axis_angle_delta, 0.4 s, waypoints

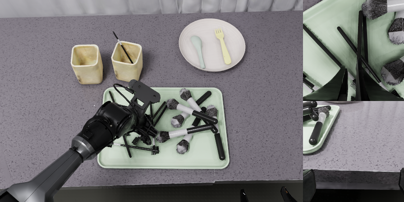R 177 -280 35, 94 7 -33, 6 -100 -3, 100. L 374 35 64, 41 -23 -88, -57 -82 -5, 14. Camera 8 -2 857, 47 1 -88, 1 -100 -1

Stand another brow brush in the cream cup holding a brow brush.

right position: 0.0 0.0 0.0
left position: -0.7 -0.4 -0.9; rotation: -0.20 0.98 0.00 2.8
